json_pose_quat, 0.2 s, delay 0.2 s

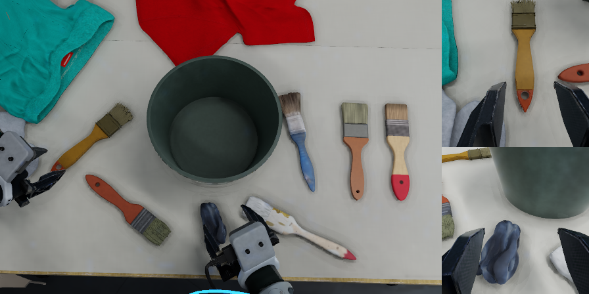R 222 -2 55, 78 48 -39, 52 -86 -3, 62. L 298 281 49, 56 -52 -65, -67 -74 1, 43. Camera 92 17 842, 30 0 -95, 5 -100 2
{"right": {"position": [0.222, -0.002, 0.055], "rotation": [0.158, -0.805, -0.216, -0.530], "gripper": 0.062}, "left": {"position": [0.298, 0.281, 0.049], "rotation": [0.157, 0.846, -0.326, 0.391], "gripper": 0.043}}

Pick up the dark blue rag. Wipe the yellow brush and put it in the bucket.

{"right": {"position": [0.217, 0.014, 0.063], "rotation": [0.155, -0.797, -0.216, -0.542]}, "left": {"position": [0.306, 0.282, 0.052], "rotation": [0.152, 0.845, -0.328, 0.393]}}
